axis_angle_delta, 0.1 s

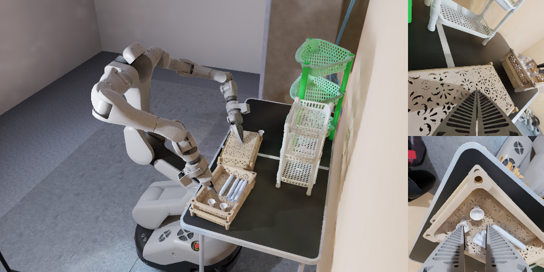R 521 -313 107, 33 23 -92, -58 82 -1, 47. L 502 188 65, 43 -67 -60, -36 -74 57, 0. Camera 886 -1462 1253, -28 77 -56, 94 34 0

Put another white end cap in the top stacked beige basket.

right position: -0.3 0.1 0.1; rotation: 0.13 0.99 0.02 0.5; gripper: 4.9
left position: -0.2 0.7 -1.0; rotation: 0.88 0.40 0.27 1.7
